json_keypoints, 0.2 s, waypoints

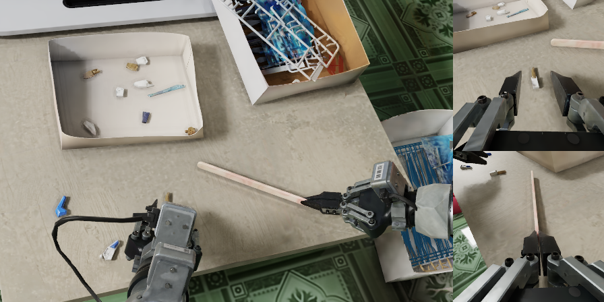R 416 -173 15, 35 79 -50, 91 -41 -1, 3. L 398 41 40, 83 -21 -51, -27 -96 -3, 35. Camera 3 199 855, 50 -26 -83, -13 -97 22
{"right": {"points": [374.6, -267.8, 75.5, 405.7, -168.2, 15.0, 426.9, -177.7, 14.8]}, "left": {"points": [298.1, 67.2, 101.5, 390.9, 15.1, 39.7, 405.4, 67.9, 41.3]}}

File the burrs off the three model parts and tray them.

{"right": {"points": [374.6, -267.6, 75.5, 407.2, -168.9, 14.8, 425.4, -177.0, 14.6]}, "left": {"points": [294.3, 62.7, 102.3, 388.2, 12.2, 40.7, 400.9, 66.0, 40.7]}}
